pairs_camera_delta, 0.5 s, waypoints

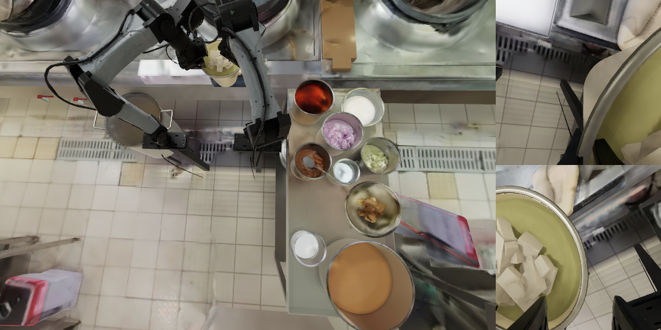R -29 -343 649, -2 -17 98, 82 55 11, 44. L -163 -365 731, 27 0 96, 92 -32 -25, 6. Camera 870, -6 -19 -98

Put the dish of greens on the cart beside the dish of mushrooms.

R: position x=-3 y=-3 z=+65 rotation rx=-6.6 ry=-4.0 rz=-1.1 grip=+1 | L: position x=+0 y=+0 z=-1 rotation rx=+0.1 ry=+0.1 rz=+0.0 grip=-6
